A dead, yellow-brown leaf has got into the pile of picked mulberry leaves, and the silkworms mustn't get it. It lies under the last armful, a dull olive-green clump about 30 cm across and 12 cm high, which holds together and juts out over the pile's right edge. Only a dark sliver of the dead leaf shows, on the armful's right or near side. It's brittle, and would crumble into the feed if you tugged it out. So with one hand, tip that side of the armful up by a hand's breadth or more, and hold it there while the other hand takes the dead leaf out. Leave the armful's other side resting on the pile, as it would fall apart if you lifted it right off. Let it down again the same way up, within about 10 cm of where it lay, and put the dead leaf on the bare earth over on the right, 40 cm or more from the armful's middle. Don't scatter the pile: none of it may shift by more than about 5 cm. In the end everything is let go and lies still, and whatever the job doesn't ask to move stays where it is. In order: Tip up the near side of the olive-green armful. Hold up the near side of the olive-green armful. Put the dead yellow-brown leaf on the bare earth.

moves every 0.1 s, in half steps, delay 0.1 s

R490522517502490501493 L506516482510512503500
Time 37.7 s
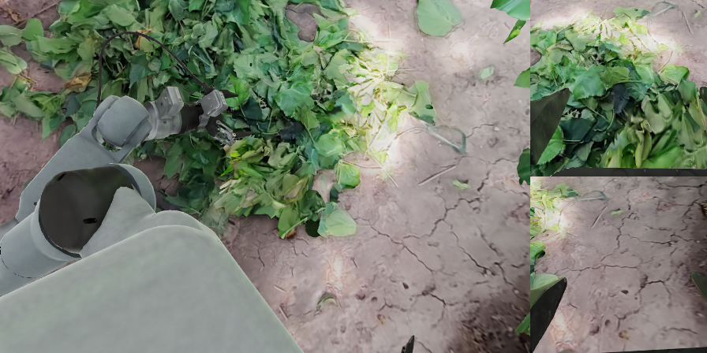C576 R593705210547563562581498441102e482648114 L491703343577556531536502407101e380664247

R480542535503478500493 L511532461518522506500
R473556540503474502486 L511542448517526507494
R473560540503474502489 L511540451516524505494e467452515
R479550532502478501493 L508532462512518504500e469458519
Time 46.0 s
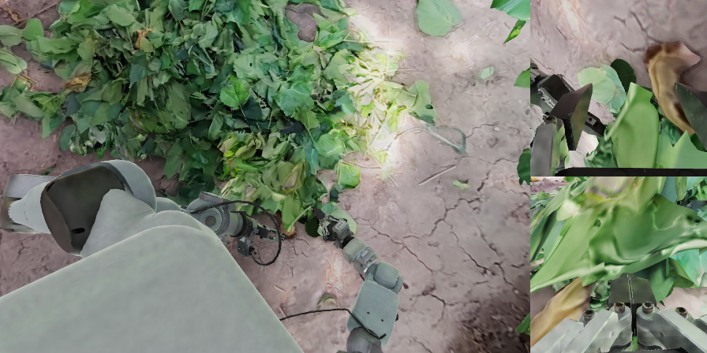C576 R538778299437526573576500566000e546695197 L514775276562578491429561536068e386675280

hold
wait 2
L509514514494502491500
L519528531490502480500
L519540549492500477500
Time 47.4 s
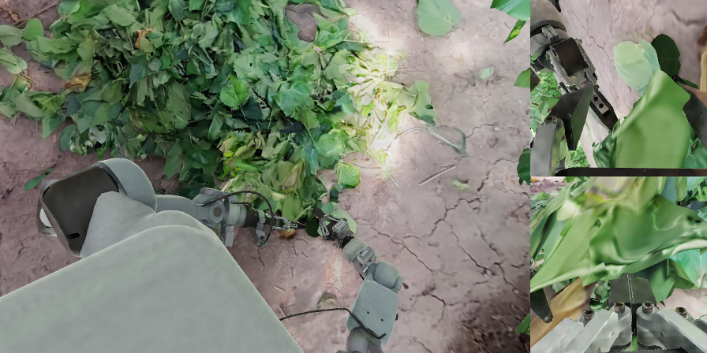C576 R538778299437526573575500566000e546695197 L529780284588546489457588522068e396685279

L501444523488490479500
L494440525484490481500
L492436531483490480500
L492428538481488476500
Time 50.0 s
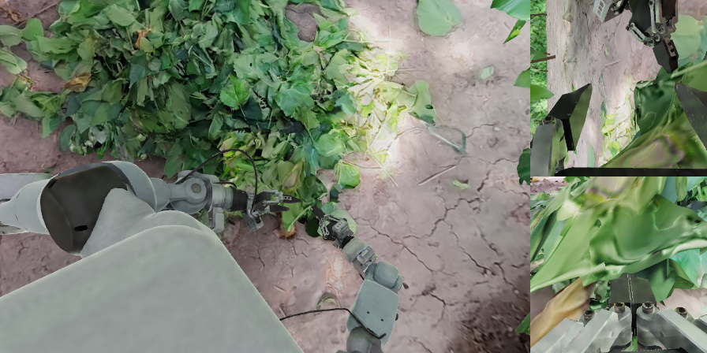C576 R538778299437526573575500566000e546695197 L523752294589545496455588482070e381670279

Re512496494 L502492477502500534500
Re514496495 L503494472500500534505
R498506493 L506492472501502533500
R501502496 L508492476502502534506
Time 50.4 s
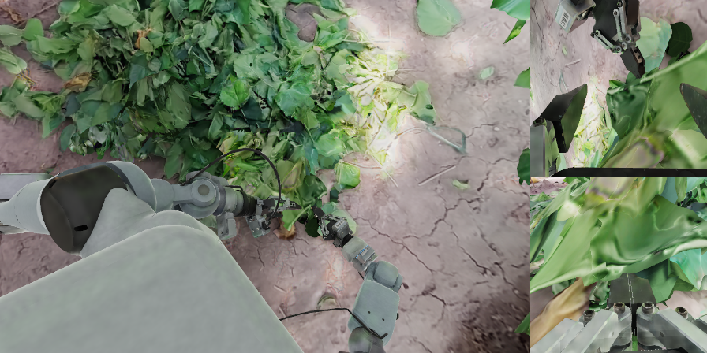C576 R537777299437526573575500566000e547695197 L522754290573568496433572483077e382671279

L509494474501500533500
R499490502 L510494473501500533506
R495480506502498501500 L507498473502502534500
R492474511 L509496474501502533506
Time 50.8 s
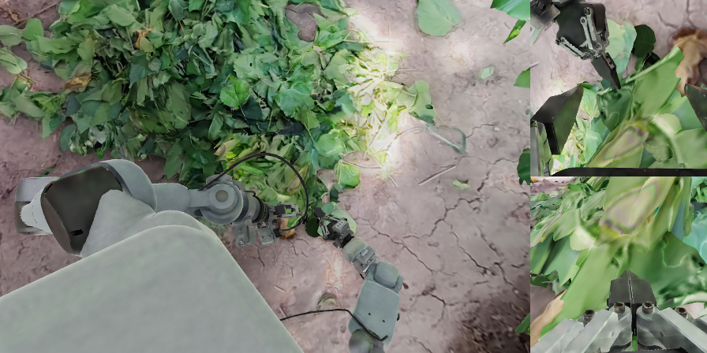C576 R538776299437526573575500566000e548695196 L521755286552585497415551485083e391680279

R491472513502496501500 L509498474501500533500
R491476509 L508498479502500531505
R492478507502498501500 L508500479501502526500
R492484504e512496494 L506502485500502520500
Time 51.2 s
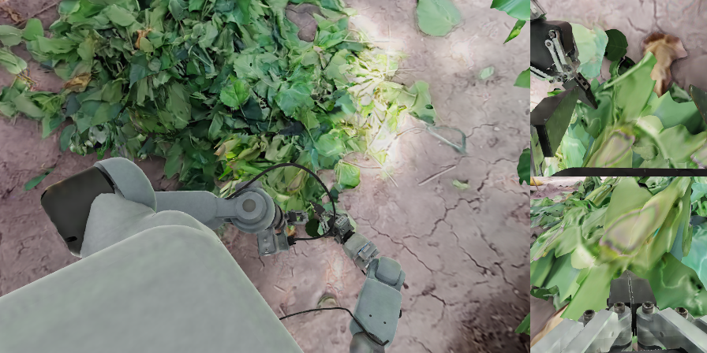C576 R536771301435525572574499567000e548695193 L521755281530595498406529485089e407691279

R496490502502498501500e514494498 L503502490501500513500e538516523
R494494501 L503502492502500511500e536512532
R496490505 L497504490501502516500
R494488505500498503500 L501504488500500517500
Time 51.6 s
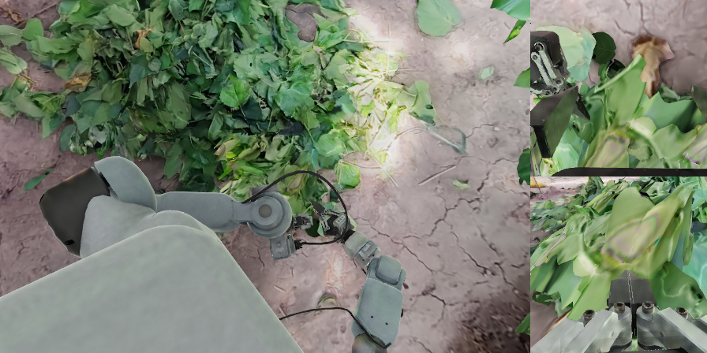C576 R536769302434524572574499568000e549694192 L521755278520598497403519484090e418694287

R495488504 L495506514509504519500e631426727
R498492503 L501504508508506513500
R498494503 L501502506504504505500
L498502506
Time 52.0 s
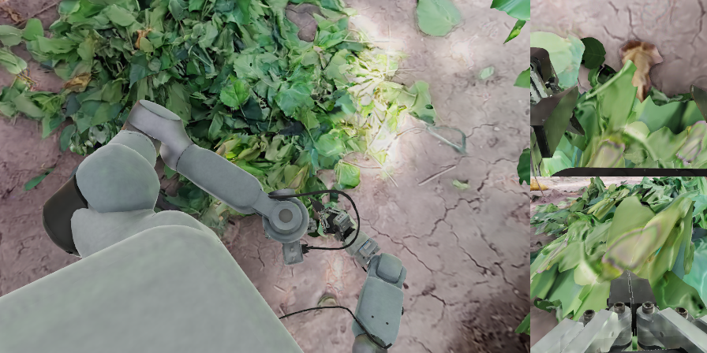C576 R535767303433523571573499569000e549694192 L521755277510599498402510485090e436684323

L496502502
hold
hold
hold
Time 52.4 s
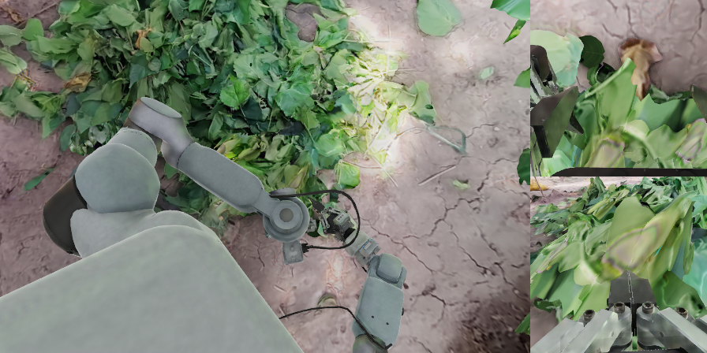C576 R535767303434523571573499568000e550694192 L521756277510600499401509486090e437684324

hold
hold
hold
L478498516501506488500
L458496534501510478500
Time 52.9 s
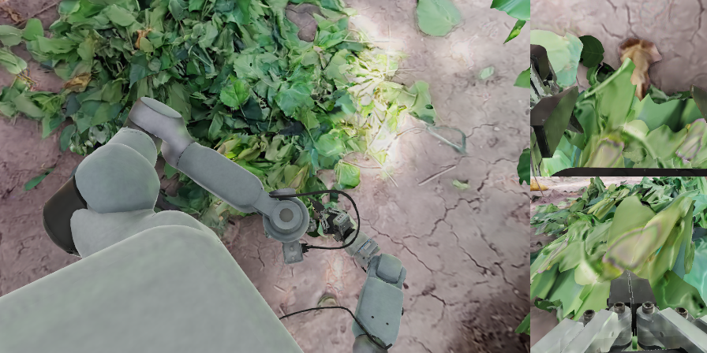C576 R535767303434523571573500568000e550694192 L521756278512599499402511486090e434682325

L436494537501512476500
L441490536500512473500e354418502
L452492525499510482500e389436493
R485510487497502498500 L451494526499508482500
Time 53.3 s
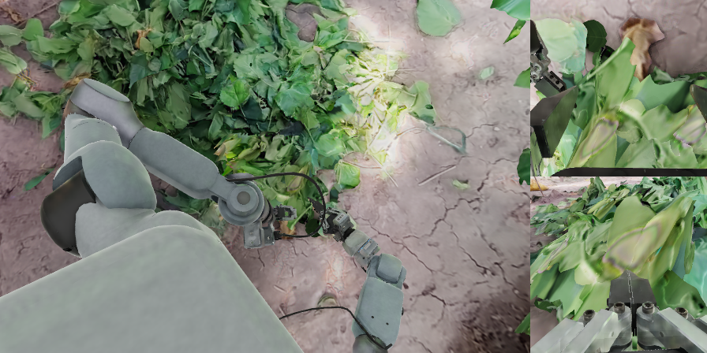C576 R535767303434523571573500568000e549694191 L510755286529596498404528495090e410668328

R470520473495506496500 L451492536500510473500
R465520470495502496500 L448500531500510483500
R461520472495502496500 L447502525500510483500
R463520473495506494500 L448500534500512473500
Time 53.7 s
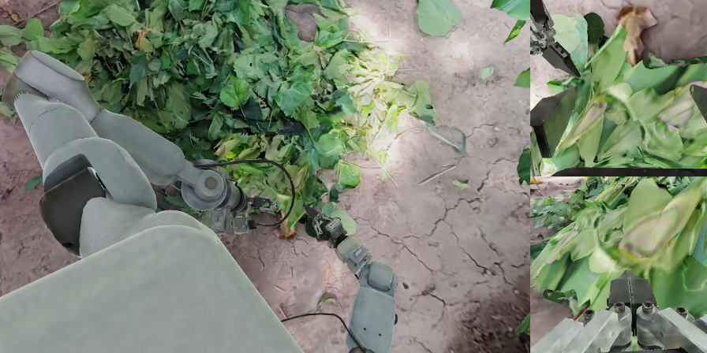C576 R531771298437527572575500566000e547695183 L502753292544590495410544501090e396649331

R465520470495504496500 L442512532502508484500
R462518467495504496500 L443516530502510484505
R461522469495506494500 L446510527500514473505
R465518470495502496500 L443520527501508486500
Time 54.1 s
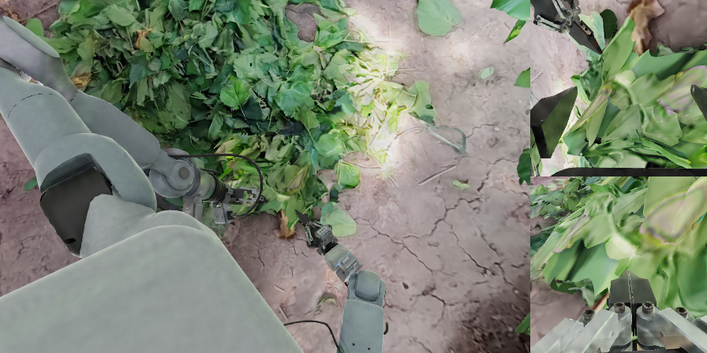C576 R525775293441533574578500562000e543696174 L494753298560580491421561508092e392632335

R464518471495504496500 L445524521501508486500
R464524468495508494500 L449514522500512473500
R447534457492506494500 L422534532502514474500
R445534460490506493500 L421538534501516471500
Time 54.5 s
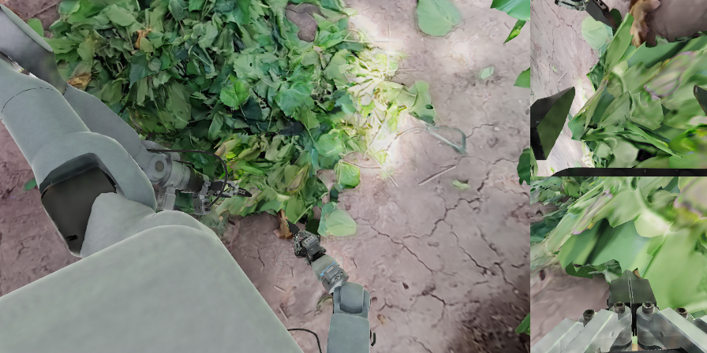C576 R518781286446538575581499559000e538695166 L484755302572568486434574514094e392628336

R450530481492506494500 L425538532501514471500
R453530493495504496500 L426540533502512474500
R472518502 L452532522503508485500e481542469
R475516507497500500500 L457530521504506488506e484542468
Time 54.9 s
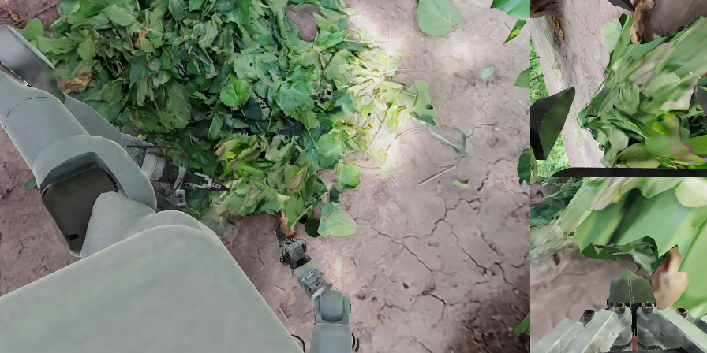C576 R509787282450544575583499556000e533695161 L472760306583551478452586519094e389635332

R481520509 L469516519501506481506
R476518512498500499500 L462524522501506486500
R483516510 L470520520501506488500
R486514509498500499500 L477516515501504491500
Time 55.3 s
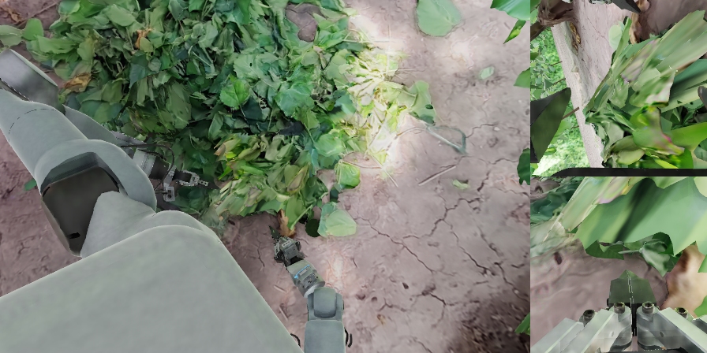C576 R506790284451545574583499555000e531697163 L465763309587541474464591522100e387644326

R487512508 L480514510502504494500
R489508509498500499500 L484510505502504494500
R491510506 L487508508499502494500
R490508507 L488510506499502494500
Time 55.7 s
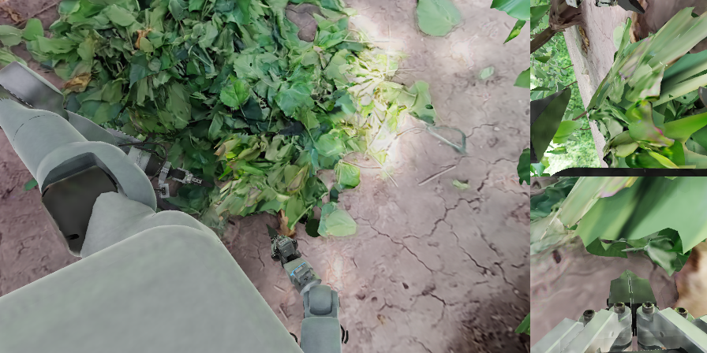C576 R504793285451547574583500555000e530697165 L462764311589536472470592523100e388649324

R488508506498500499500 L488510506501502496500
R490508507 L488508506501502496500
R491504506 L493506502
R493502502 L499506502
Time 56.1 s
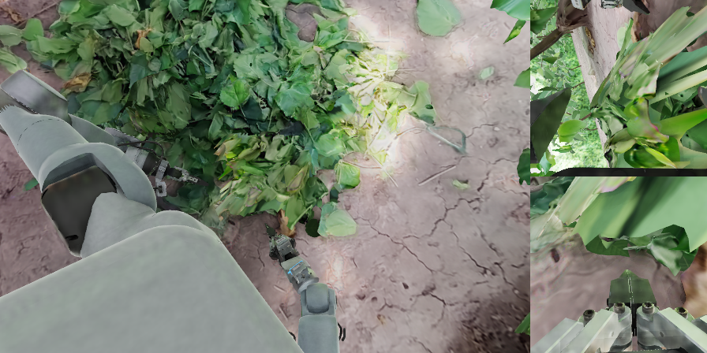C576 R502794286452548574584500555000e529698166 L460765312590533470474593524100e388653322

hold
hold
hold
hold
hold
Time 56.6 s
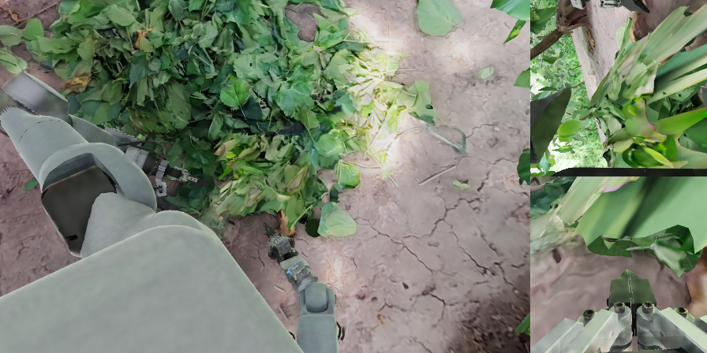C576 R502794286452548574583500555000e528698167 L460766312590533470474593524100e389653322

hold
R485502511503498502500
R467506518506496505500
R456508523506494505500
R459512519505492504500
R468510524505494504500
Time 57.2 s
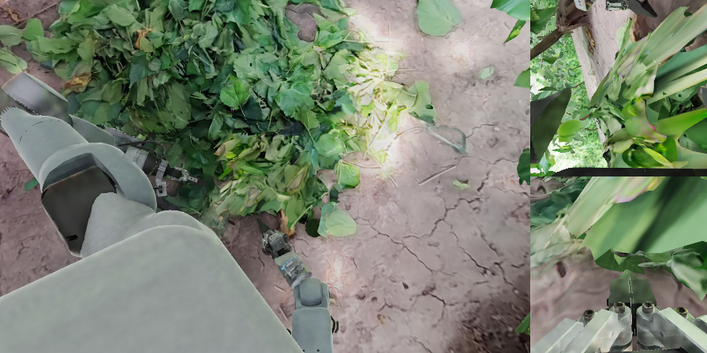C576 R495795290448543574582499558000e526700173 L460766312590533470474593524100e389653322

R474508526504498505500
R477508525502500504500
R480506527503500502500e508502540
R483502530505500504500e511502543
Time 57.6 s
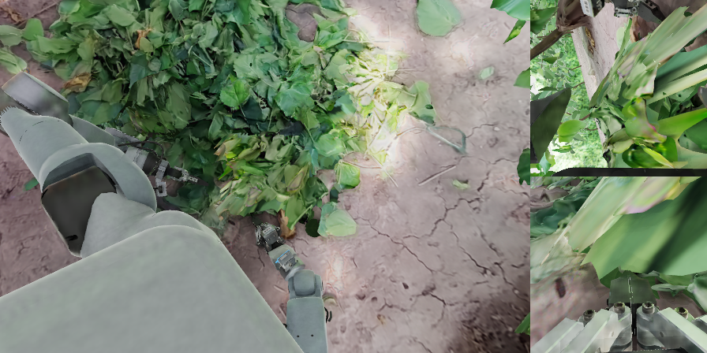C576 R490796296446539575581499559000e525701181 L460766312590533470474593524100e389653322

R484502528503498502500
R487498525505498504500
R492492524506500505500
R497478520505500506500
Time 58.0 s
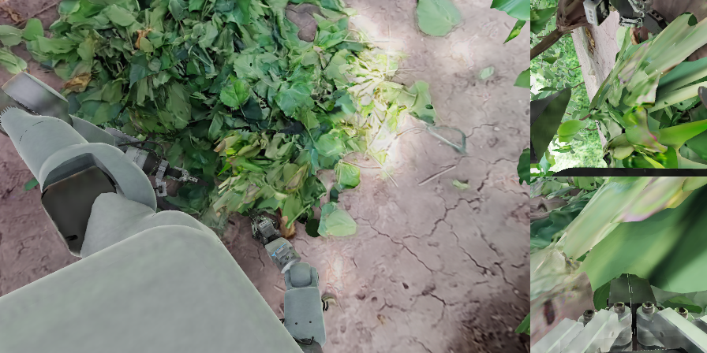C576 R487795301445534576580499559000e525701188 L460766312590533470474593524100e389653322

R501468516507500508500
R506456519510502507500
R510454517510502507500e520498490
R509450514510502507500e521496488
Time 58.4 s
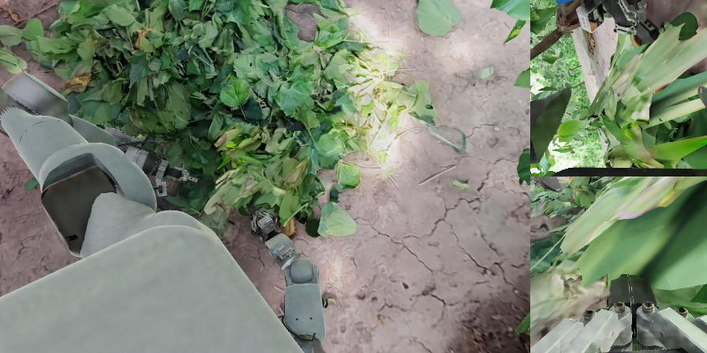C576 R486789305443527578581500559000e525701190 L460766312590533470474593524100e389653322

R504456508511498505500
R502472507508500503500
R502490504
R503498502
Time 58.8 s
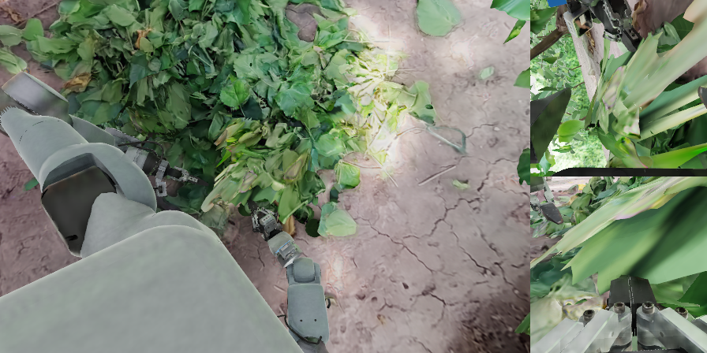C576 R487782306442521579581499559000e528701188 L460766312590533470474593524100e389653322

R504500498
R504500498
hold
hold
hold
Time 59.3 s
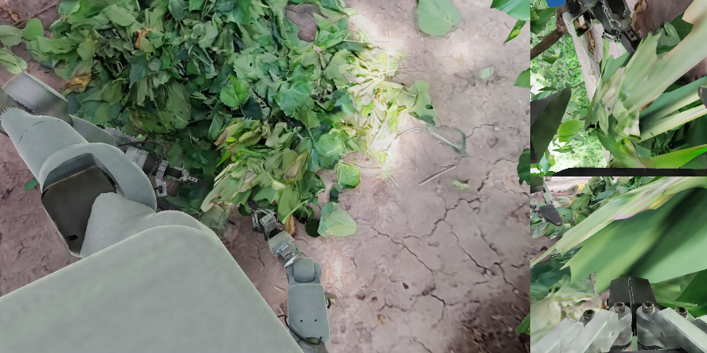C576 R487782306442521579581499559000e528701188 L460766312590533470474593524100e389654322

hold
L511518508496500502500
L521536518492502507500
L533546526493502510500
L532548531492502511500
L537536517495500506500
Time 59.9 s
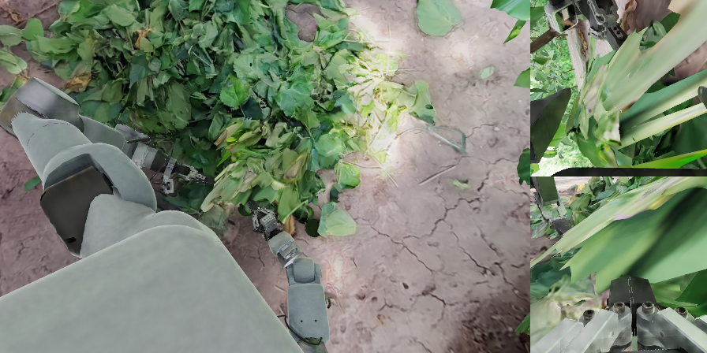C576 R487782306443521579581499559000e528701188 L464773315587536467469593519100e392659321

L541526505499500504500
L541516491
L546508484
L529502487
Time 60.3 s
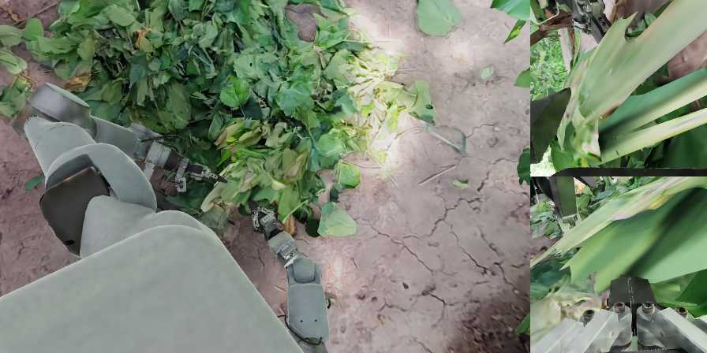C576 R487782306443521579581499559000e528701188 L472778315586538466466592518100e395663321

L527500490
L526504492
L531502491
L520500493
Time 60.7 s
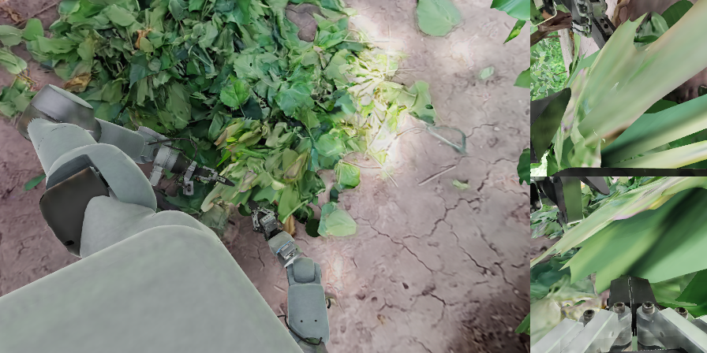C576 R487781306443521579581499559000e528701188 L477779313586538466466592517100e396664321

L516500495
L515500496
L518500496
L515500496
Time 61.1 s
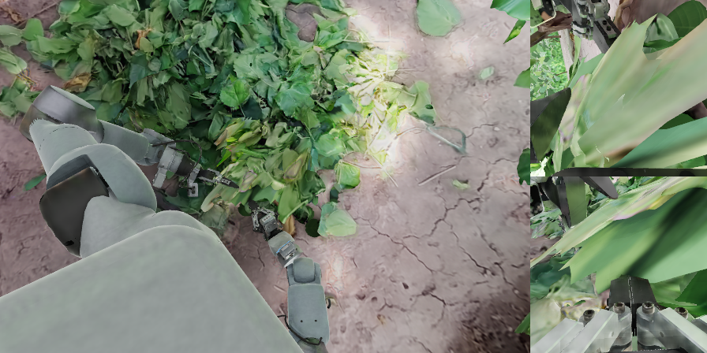C576 R487781306443521579581499559000e528701188 L480780312586538466466592517100e397665321

L515500496
L515500496
L512500497
L508498499
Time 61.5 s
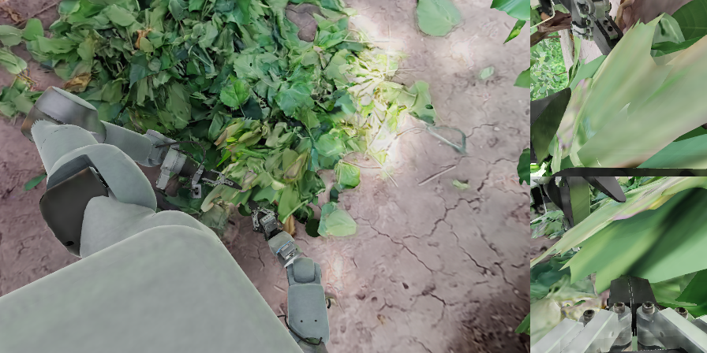C576 R487781306443521579581499559000e528701188 L483780311586538466466592517100e397666321

L504498501
hold
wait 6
R499496502500500500506 L500496503497500498500
R500492503 L501490506495498496500
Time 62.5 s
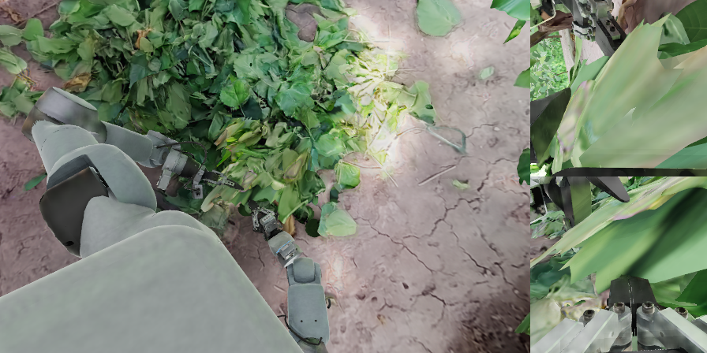C576 R487781306443521579581499559000e528701188 L484779311586537466467593517100e397666320

R502484507502502501500 L501484508491498496500
R504480508 L501478508488496493500
R503476510503502502500 L501474516484496491495
R503472512 L502470514483496490495
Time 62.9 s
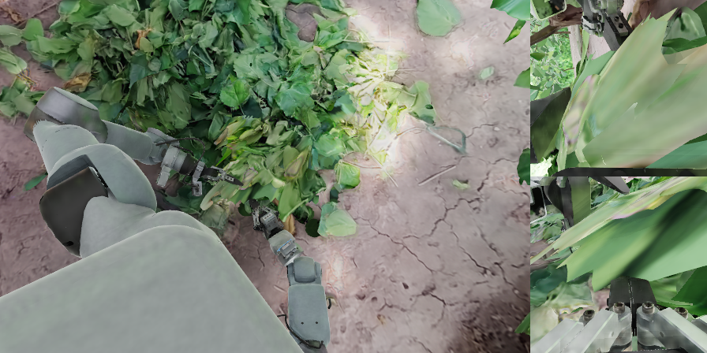C576 R488778308443520580582499558000e528701186 L484775313588531465470595509099e398666321

R503474512503502502500 L503470520483496490492
R503472512 L501470518481496491494
R503474512503502502500e517496497 L503472520483498493493
R504474515505502504500e517496500 L503472520483498493495
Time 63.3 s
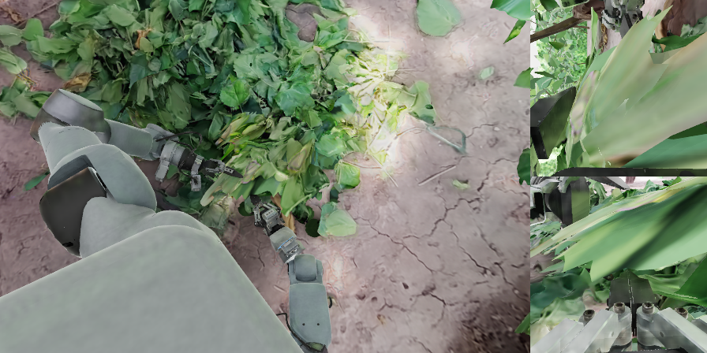C576 R490773311445518582583500556000e529701185 L484769316591520464477597496092e400668321

R499480512 L505474516484498491494
R501480513503500500500 L502478514484498491500
R500482510 L502484511488498493500
R501488508502502501500 L502488511491500496500
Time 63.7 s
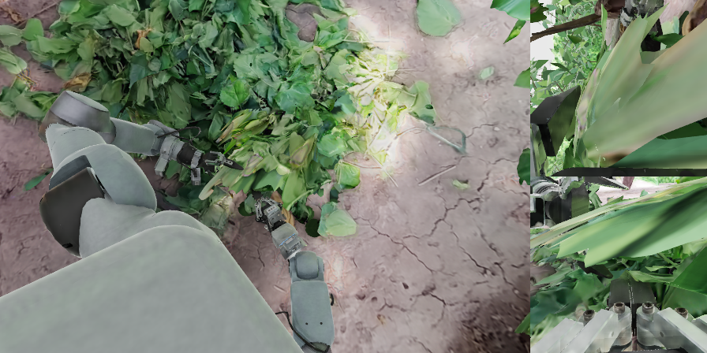C576 R491769313446515583584499555000e531700185 L485763320593510464483597484086e403670321

R500494503 L501494506
hold
hold
L499500494
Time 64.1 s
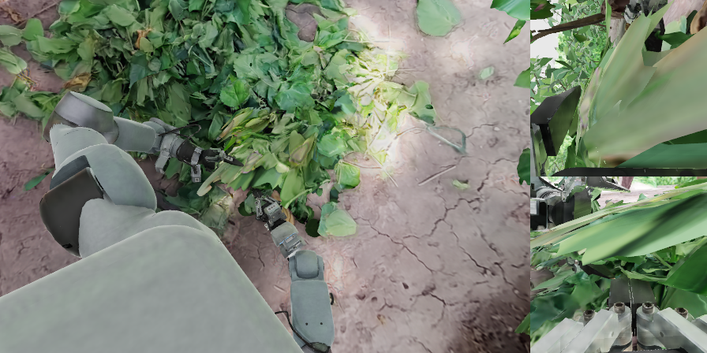C576 R491767314446514583584499554000e531700184 L486762321593508463485597482086e404671321

L499500494
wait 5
L500496503497500498500
L499492504495500496500
R500506497 L501492508495498496495
R500512497 L500492510495498496495
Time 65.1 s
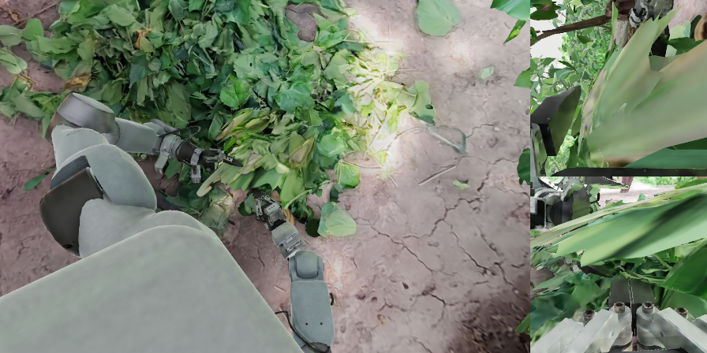C576 R491767314446514583584500554000e531700184 L486761321593505463486597479085e405672320

R500512497 L500494507
R498508499 L500496510
R498508499 L501498508e493506485
R497510498 L502500507
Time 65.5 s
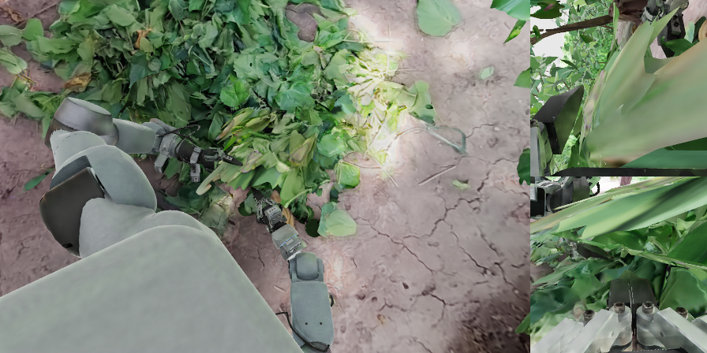C576 R491770313447515583584500554000e531700185 L485760321593504463487596477081e404673318

R497504500e509498509 L501498508
R496498502e510498507 L500498507
R497496500
hold
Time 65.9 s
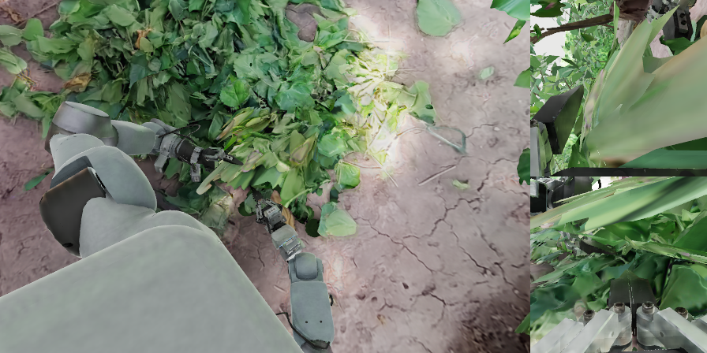C576 R491771313446515583584500554000e531700186 L486760322593503464488596477081e403674317

hold
R498498503
hold
hold
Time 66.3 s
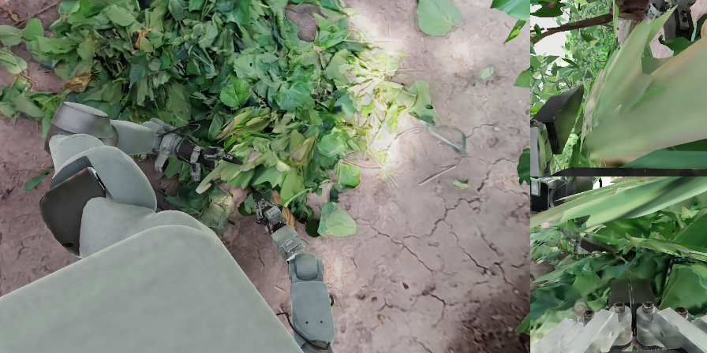C576 R491771312446515583584500554000e532700186 L486760322593503464488597477081e403674317

hold
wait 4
R515502476497502498514
R530506455495504494513
R539512437491506491525
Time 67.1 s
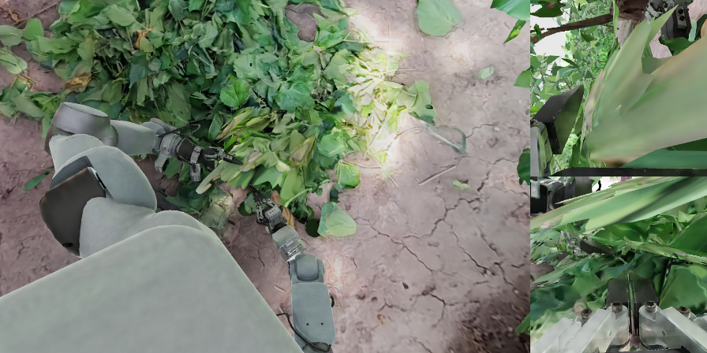C576 R493771310447516583584499554007e532700183 L486760322593503464488597477081e403674316

R540508438491508491517
R526500462496504495511
R526506462493506492518
R534512453490510490516
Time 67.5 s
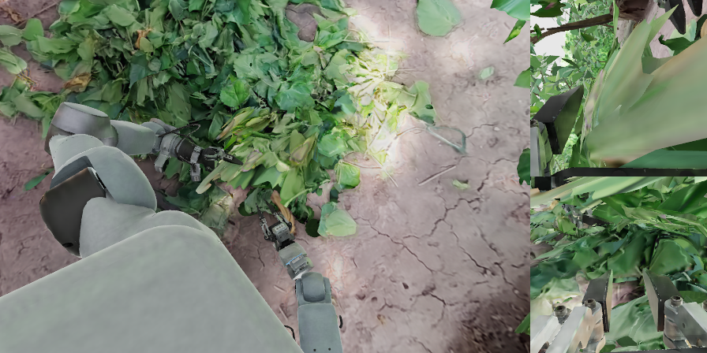C576 R499774300452523584587498550030e536697171 L486760322593503464488597477081e403674316

R530512455490508493511
R529514457487510491518
R535516456486514485515e488482439
R530518452487510488511e487484446
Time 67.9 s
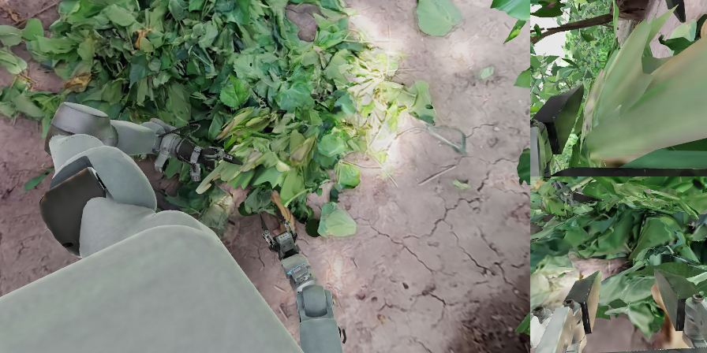C576 R506777291460534585590495544051e537694161 L486760322593503464488597477081e403674316

R532518456487512488517
R540520455486514485515
R530520455487512488511
R526516462488510489517
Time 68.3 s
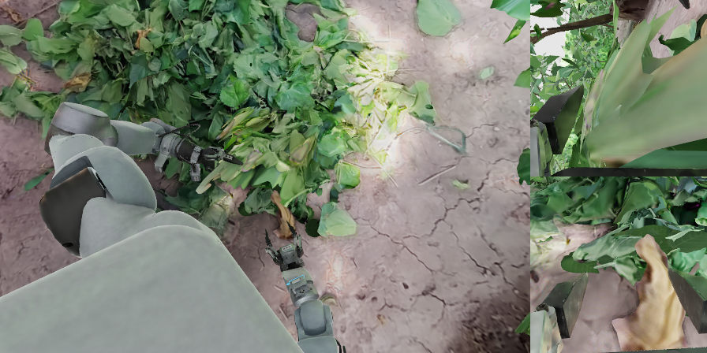C576 R512782282471546584593491537071e535690151 L486760322593503464488597477081e403674316

R524512468490510490515
R525514466490508490511
R520512473493506492500
R516506482495504494500
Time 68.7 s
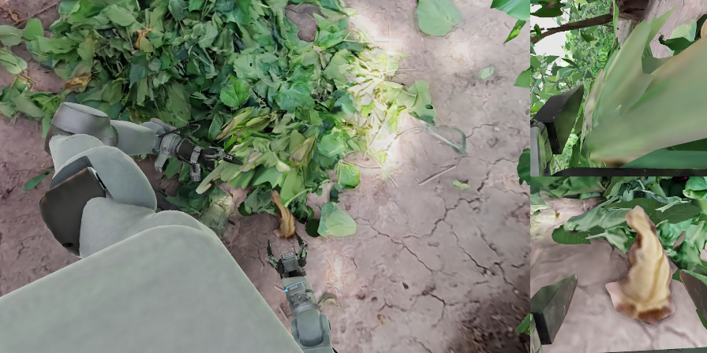C576 R516785276480554582594487532087e534688145 L486760322593503464488597477081e403674316

R515508483494504495508
R513506485495504496508
R513506485496504495506
R512506487496504495500
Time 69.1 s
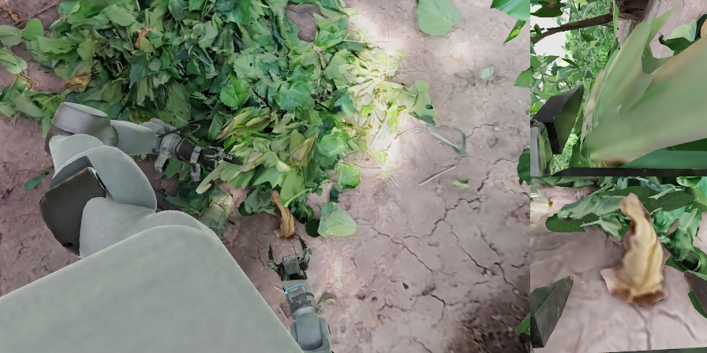C576 R518787273483557580594486530094e534687144 L486760322593503464488597477081e403674316

R511504488
R512504487497502498500
R514506488496502495500
R509502491e490498493
